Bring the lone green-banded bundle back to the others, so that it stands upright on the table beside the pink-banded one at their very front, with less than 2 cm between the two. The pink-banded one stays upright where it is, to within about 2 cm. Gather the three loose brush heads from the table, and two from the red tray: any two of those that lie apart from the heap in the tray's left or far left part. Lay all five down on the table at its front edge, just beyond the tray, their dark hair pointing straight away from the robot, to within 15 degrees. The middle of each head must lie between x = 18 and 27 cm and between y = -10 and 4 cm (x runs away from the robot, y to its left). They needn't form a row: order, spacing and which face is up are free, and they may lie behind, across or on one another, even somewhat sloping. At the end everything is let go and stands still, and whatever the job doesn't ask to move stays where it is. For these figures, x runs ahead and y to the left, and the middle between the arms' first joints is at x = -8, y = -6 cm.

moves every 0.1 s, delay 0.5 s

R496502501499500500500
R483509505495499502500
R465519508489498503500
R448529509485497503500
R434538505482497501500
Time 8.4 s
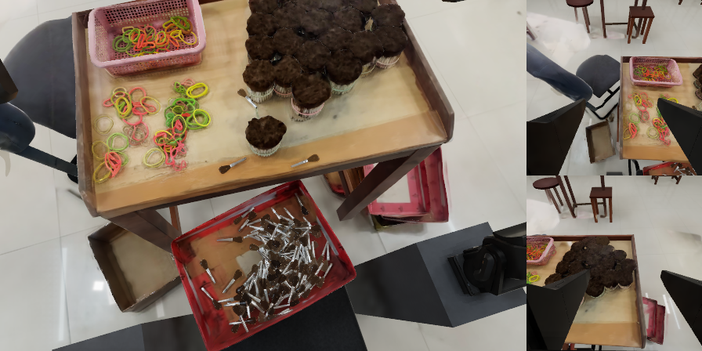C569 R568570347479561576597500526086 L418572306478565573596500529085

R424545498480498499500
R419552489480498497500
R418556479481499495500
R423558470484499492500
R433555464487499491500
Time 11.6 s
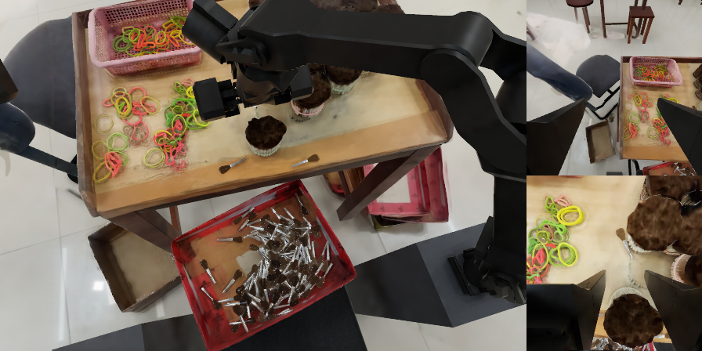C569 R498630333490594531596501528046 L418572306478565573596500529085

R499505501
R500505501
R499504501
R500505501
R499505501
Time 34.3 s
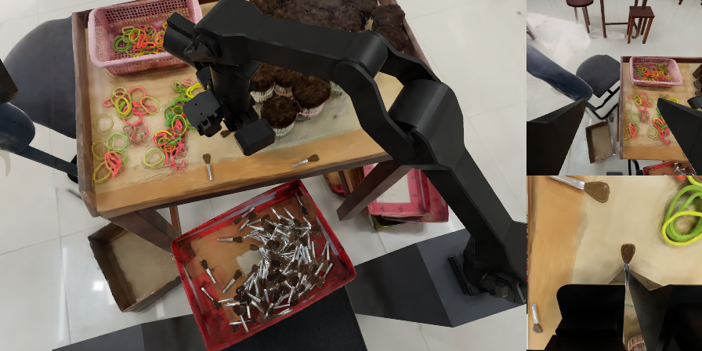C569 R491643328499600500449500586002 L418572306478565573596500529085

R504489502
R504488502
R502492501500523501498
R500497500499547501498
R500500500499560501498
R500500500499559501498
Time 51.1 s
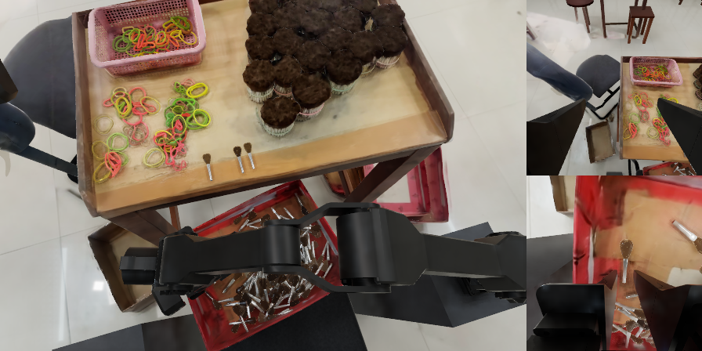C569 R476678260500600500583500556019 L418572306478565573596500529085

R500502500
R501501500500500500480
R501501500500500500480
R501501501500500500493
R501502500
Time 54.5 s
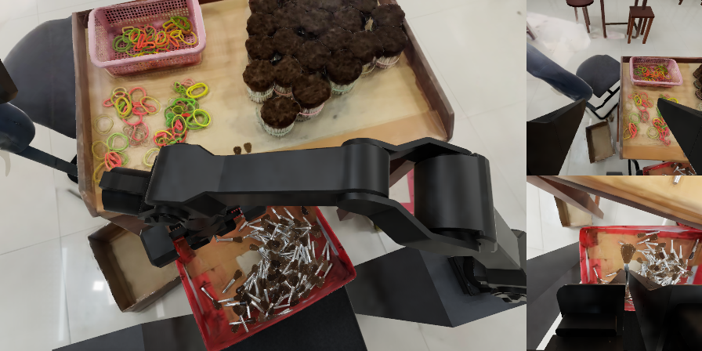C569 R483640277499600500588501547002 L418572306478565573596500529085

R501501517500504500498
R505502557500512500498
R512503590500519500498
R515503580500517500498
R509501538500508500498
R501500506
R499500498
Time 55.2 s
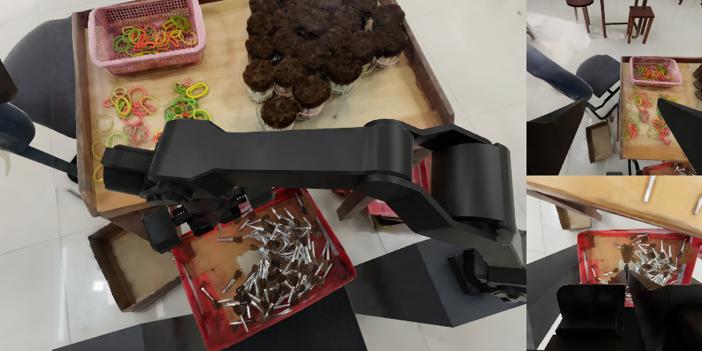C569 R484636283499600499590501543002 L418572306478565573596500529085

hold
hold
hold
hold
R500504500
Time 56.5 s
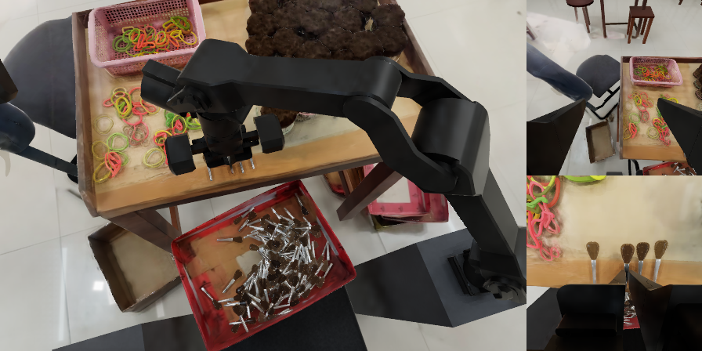C569 R488640307499600500597501526002 L418572306478565573596500529085

R500497500
R500492500
R500490500
R499487500500500500507
R500486500500500500507
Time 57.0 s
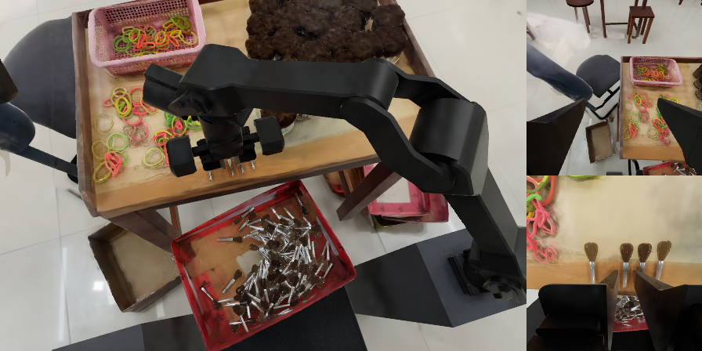C569 R488642307499600500596501526015 L418572306478565573596500529085

R500491500500524500505
R500497500499547501500
R500500500499560501500
R501500500498559501500
R501499501499535500500
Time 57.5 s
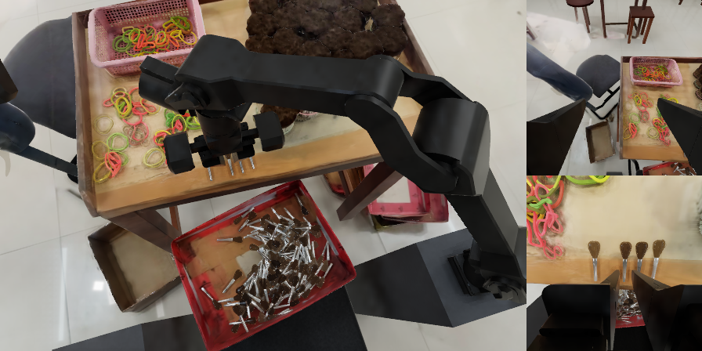C569 R488637307500600500596500527017 L418572306478565573596500529085

R500500500500512500500
hold
hold
hold
hold
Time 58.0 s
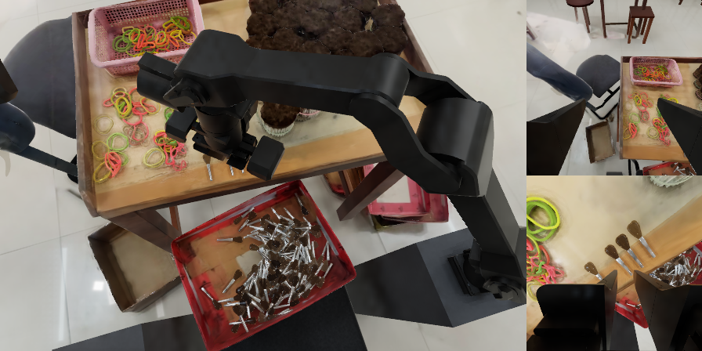C569 R488636307500600500587500451019 L418572306478565573596500529085

R497503484
R492509446
R492515416499501500500
R497513425
R501506465
R500500494
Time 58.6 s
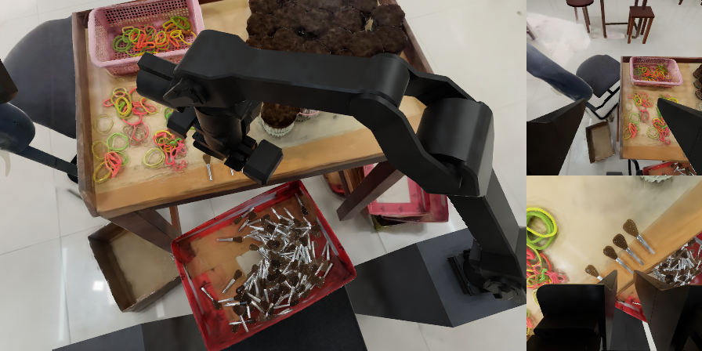C569 R488636306500600500585500448019 L418572306478565573596500529085

R500499502
hold
hold
hold
hold
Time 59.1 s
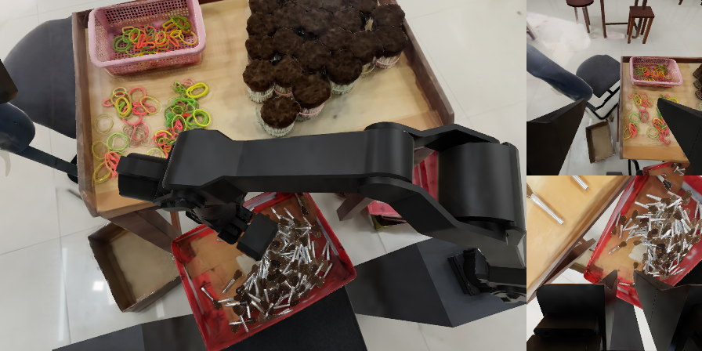C569 R486641280500600499585499447019 L418572306478565573596500529085

R497507494
R492527479500503500500
R488552461499506500500
R490569447499508500500
R496571444499508500500
R503561450499507500500
R505540468500505500500
R503517487
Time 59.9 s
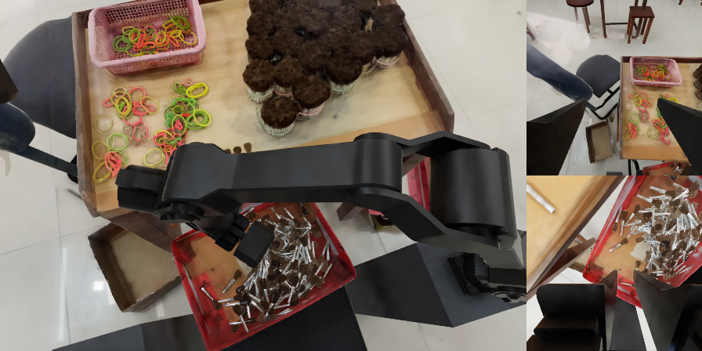C569 R484647275500600500584500445019 L418572306478565573596500529085

R500503498
hold
hold
hold
hold
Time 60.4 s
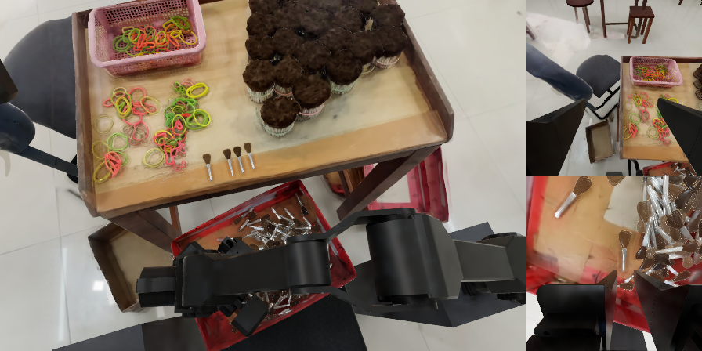C569 R484674253499600499577500436019 L418572306478565573596500529085

R501504502
R502508504
R503510506
R503510505
R502506504
R501506502
R501507502
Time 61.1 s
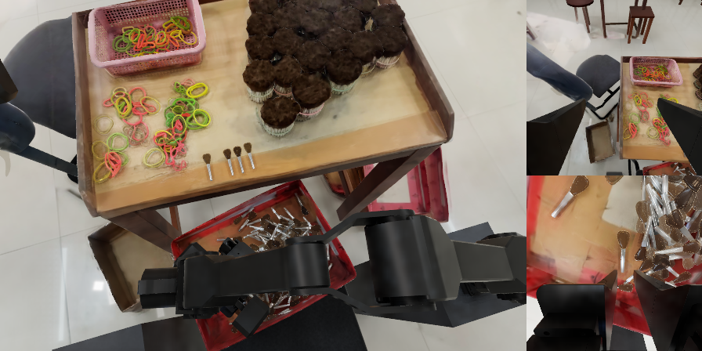C569 R485675254500600500577500436019 L418572306478565573596500529085

R501506501
R500503501
R500503500
R499503500
R499502500
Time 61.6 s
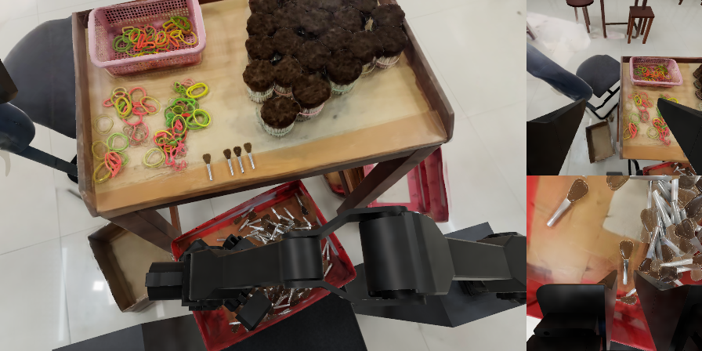C569 R486679256500600500577500436019 L418572306478565573596500529085

R500501500500501500480
R500502500500501500480
R501502500499500500493
R501501499
R502502499
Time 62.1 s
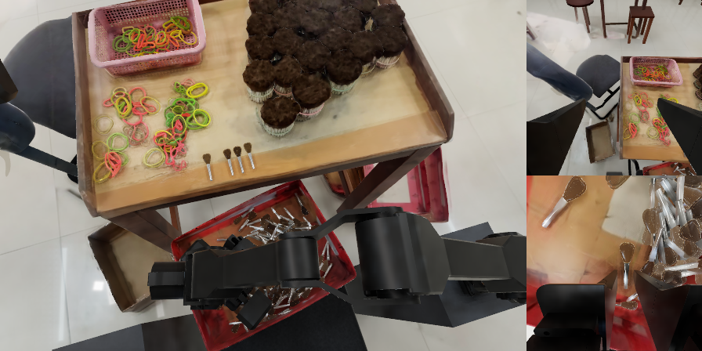C569 R486681256500600500577500436019 L418572306478565573596500529085

hold
R501498499
R501495500
R500491499
R498488498
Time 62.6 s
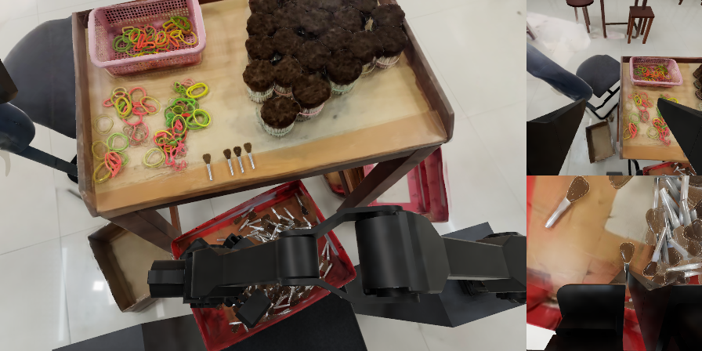C569 R485681256499600500577501436002 L418572306478565573596500529085

R495486497
R495486497
R495490499501477501498
R497495500502453501498
R497497501502441501498
R498499500502441500498
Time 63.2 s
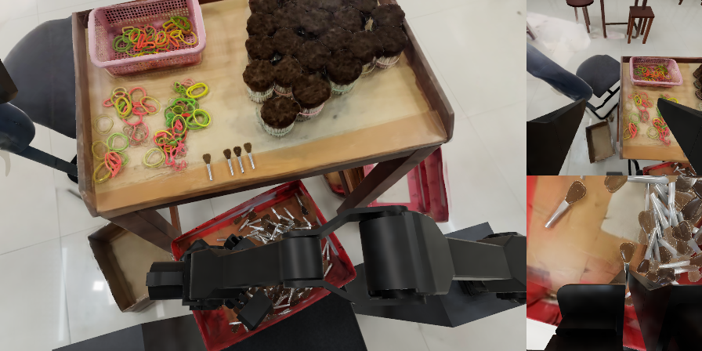C569 R486678255501600499577499436002 L418572306478565573596500529085

R498498501501466501498
R498498501500488501498
R499498501
R497497500
R498498501
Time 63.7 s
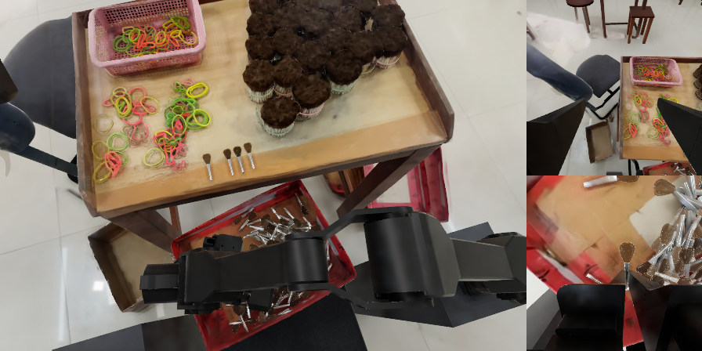C569 R485676255500600499600500492002 L418572306478565573596500529085

R498498501
R499498500
hold
hold
hold
hold
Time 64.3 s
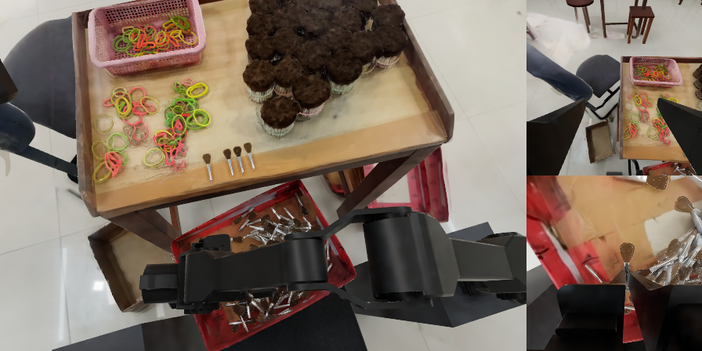C569 R485676255500600500599500512002 L418572306478565573596500529085

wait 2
R497496503
R493484512500497500498
R488467523500494500498
R486451533501492500498
R489443538501491500498
R494440540501491500498
R499443537500492500498
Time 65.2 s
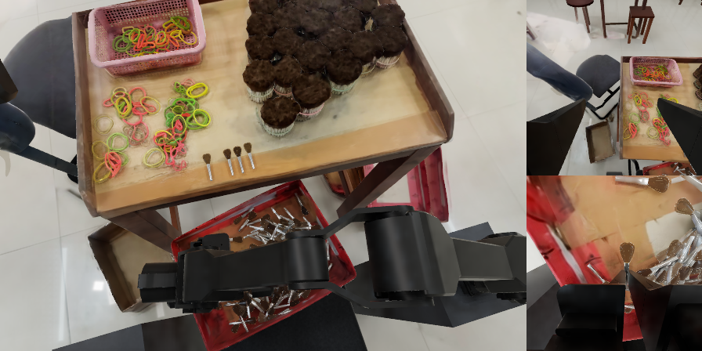C569 R485675255499600500599501512002 L418572306478565573596500529085

R503454530500493500498
R504471518500496500498
R502489507
R501498501
hold
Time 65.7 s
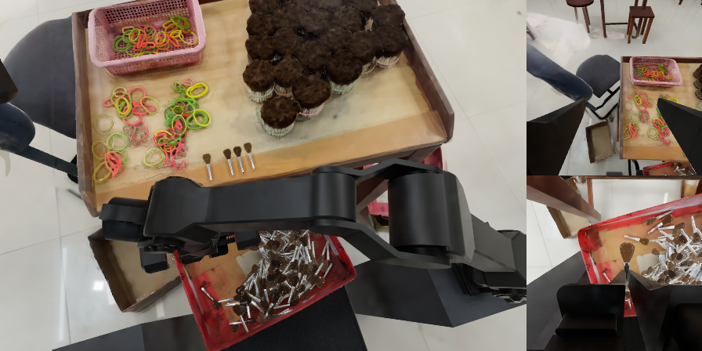C569 R479652271499600500597501525002 L418572306478565573596500529085

hold
hold
R501500517
R505498554501502499498
R512495585501505500498
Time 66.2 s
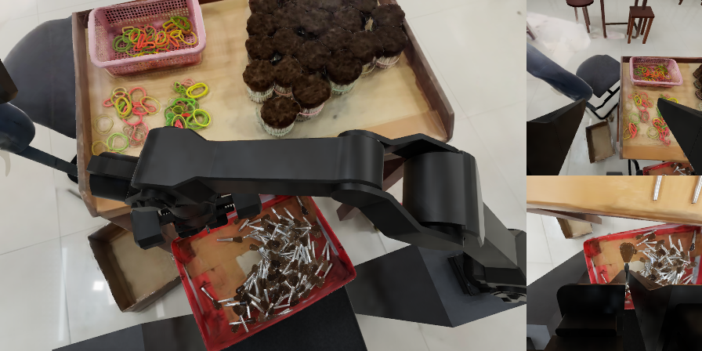C569 R479639279499600500595501531002 L418572306478565573596500529085

R515496575501504500498
R509499535
R501500505
R500500497
hold
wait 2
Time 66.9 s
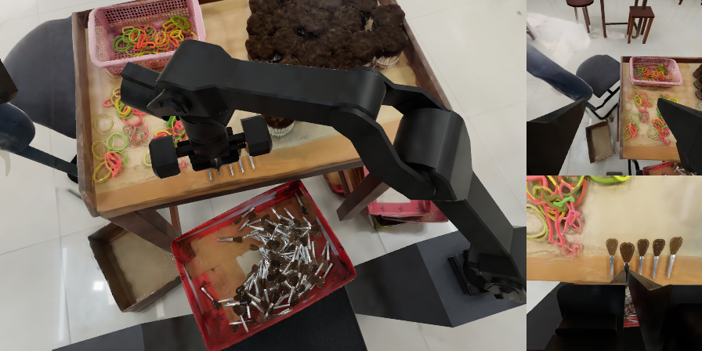C569 R483637305499600500597501526002 L418572306478565573596500529085

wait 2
R500504500
R500508501
R500509500
R500506500
R500505500
R499505500
R500505500499500500514
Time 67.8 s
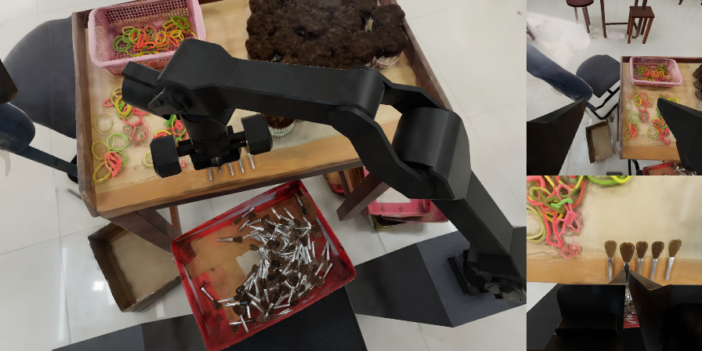C569 R483638306499600500596501527002 L418572306478565573596500529085

R500503500499500500512
R500500500500500500510
R500497500
R500493500
R500490500
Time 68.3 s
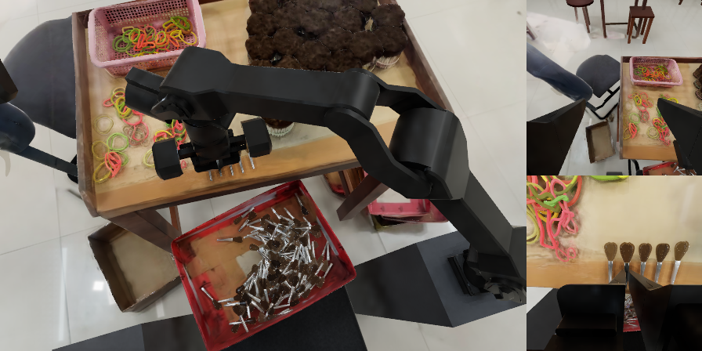C569 R483641306499600500596501527003 L418572306478565573596500529085

R500487500500500500507
R500486500500500500507
R500491500500500500505
R499497501
hold
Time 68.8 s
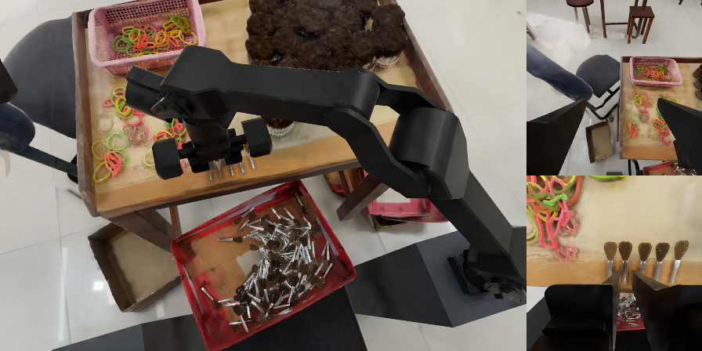C569 R483640306499600499596501527012 L418572306478565573596500529085

hold
hold
hold
R501499499501501500500
R503493494503500500500
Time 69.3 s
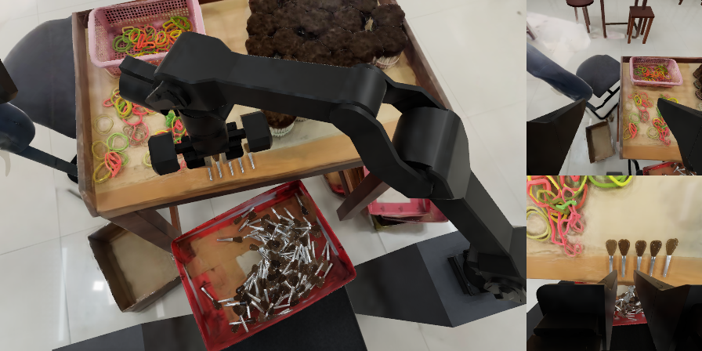C569 R483636306499600499596501527019 L418572306478565573596500529085

R507488488506500500500
R510483484508500501500
R514481480509500502500
R519481479510500503500
R522482478511500503500
R524483480511500503500
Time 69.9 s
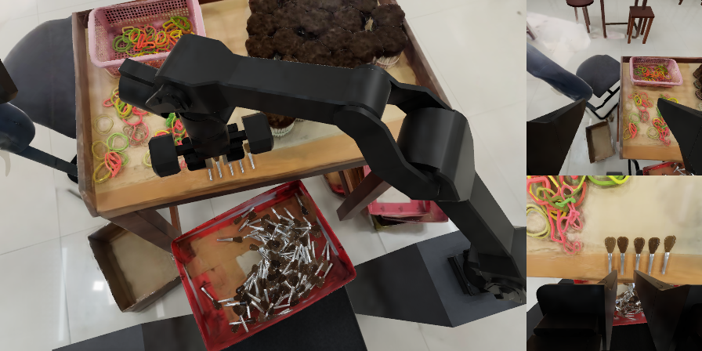C569 R484634304500600502596500527019 L418572306478565573596500529085

R524487482509500503500
R522490485508501504500
R518493488506501503500
R511496493504500502500
R505499498
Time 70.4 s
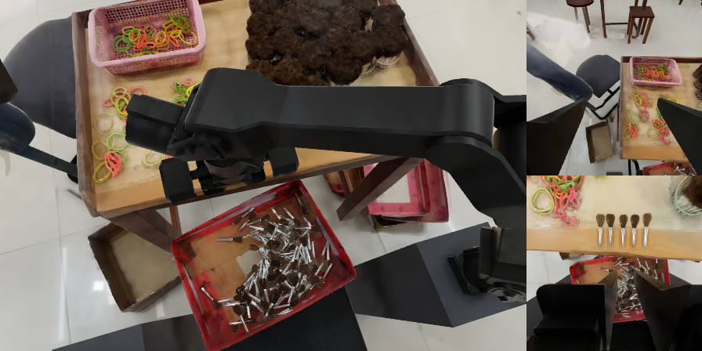C569 R492625294495598519596499527019 L418572306478565573596500529085

R501500500
hold
hold
hold
hold
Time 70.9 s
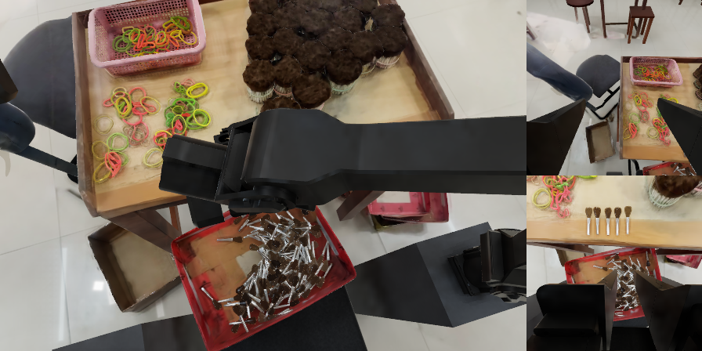C569 R501621288491595529596501527019 L418572306478565573596500529085

hold
hold
hold
hold
hold
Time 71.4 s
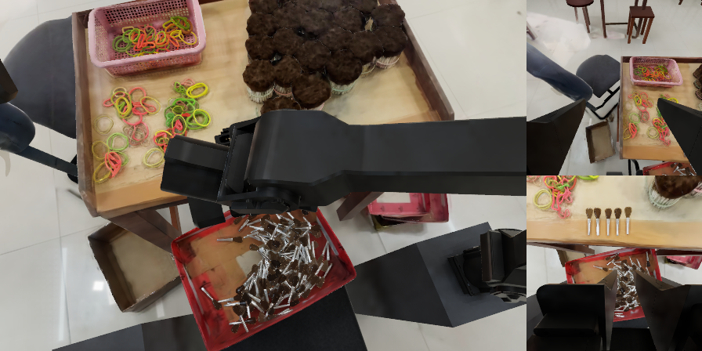C569 R501621288490595529596502527019 L418572306478565573596500529085

hold
hold
hold
hold
hold
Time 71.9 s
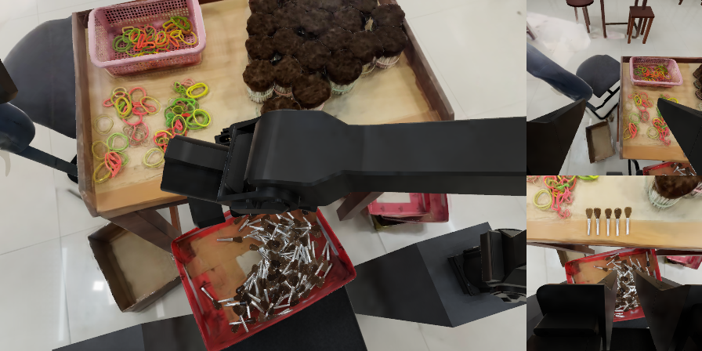C569 R501621288490595529596501527019 L418572306478565573596500529085

done
